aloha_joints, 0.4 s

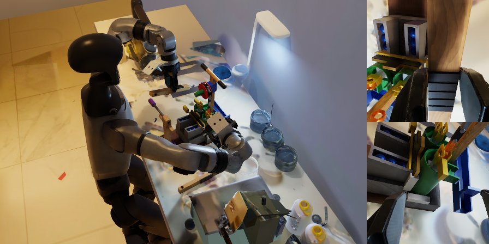R joints -89 -63 113 35 82 -53 66, 314 -95 159, 3 90 -44, 88 18 43, 59. L joints -110 79 -84 -13 -28 -29 -82, 224 96 186, 0 -27 -96, -27 93 -26, 22. Camera -43 -771 1028, 22 63 -75, 94 -33 0
[-1.927, 1.384, -1.470, -0.224, -0.481, -0.508, -1.427, 0.27, -1.554, -1.103, 1.968, 0.619, 1.423, -0.919, 1.149, 0.73]

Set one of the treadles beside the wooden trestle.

[-1.997, 1.179, -1.465, -0.317, -0.495, -0.181, -1.295, 0.00, -1.554, -1.103, 1.968, 0.619, 1.423, -0.919, 1.149, 0.74]
